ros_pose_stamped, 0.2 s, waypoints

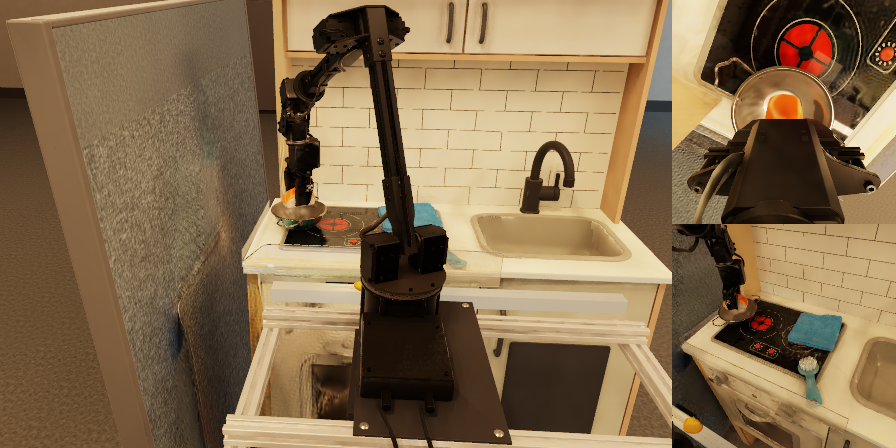R 331 162 61, 1 -1 -100, -88 -48 -1, 29. Camera -596 49 414, 92 5 -40, 5 -100 1
pose: {position: {x: 0.3310, y: 0.1615, z: 0.0612}, orientation: {x: 0.860, y: -0.511, z: 0.007, w: 0.001}}
gripper: {position: 0.0286}

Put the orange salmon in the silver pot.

pose: {position: {x: 0.3311, y: 0.1604, z: 0.0452}, orientation: {x: 0.859, y: -0.511, z: 0.009, w: -0.001}}
gripper: {position: 0.0256}
